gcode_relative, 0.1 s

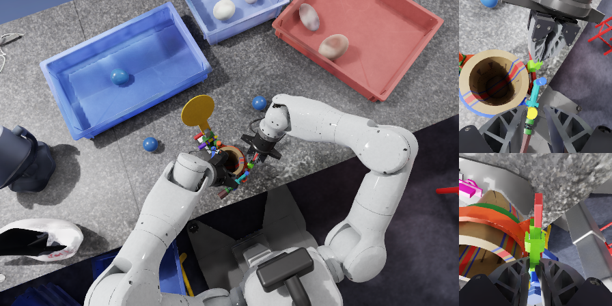R 363 -92 209, -26 42 -87, -81 -58 -4, 9. L 346 1 282, -3 -48 -87, -81 -50 30, 17. Camera 191 77 1257, 22 -10 -97, -41 -91 0

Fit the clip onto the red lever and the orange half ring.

T1 G91 G1 X-0.1 Y0.6 Z-0.2 A0.0 B0.0 C0.0 S0.0
T2 G91 G1 X0.0 Y0.0 Z0.0 A0.0 B0.0 C0.0 S17.8
